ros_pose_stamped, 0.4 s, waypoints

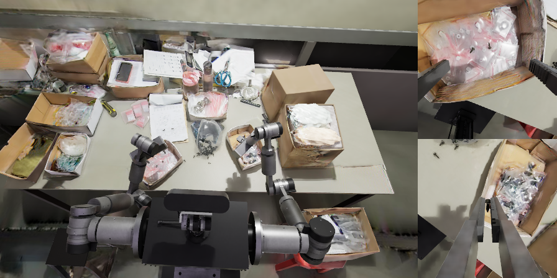R 456 -182 183, 25 9 -96, 72 -68 12, 6. L 409 251 140, 20 -6 -98, 54 -82 16, 91. Camera -107 -26 1298, 48 1 -88, 5 -100 2
right_pose: {position: {x: 0.4561, y: -0.1822, z: 0.1833}, orientation: {x: 0.908, y: 0.399, z: 0.132, w: 0.010}}
right_gripper: {position: 0.0063}
left_pose: {position: {x: 0.4090, y: 0.2514, z: 0.1403}, orientation: {x: 0.951, y: 0.291, z: 0.090, w: 0.059}}
left_gripper: {position: 0.0908}

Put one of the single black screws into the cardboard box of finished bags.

right_pose: {position: {x: 0.5263, y: -0.2079, z: 0.1037}, orientation: {x: 0.911, y: 0.385, z: 0.149, w: 0.007}}
right_gripper: {position: 0.0000}
left_pose: {position: {x: 0.4079, y: 0.2513, z: 0.1380}, orientation: {x: 0.951, y: 0.291, z: 0.087, w: 0.057}}
left_gripper: {position: 0.0915}
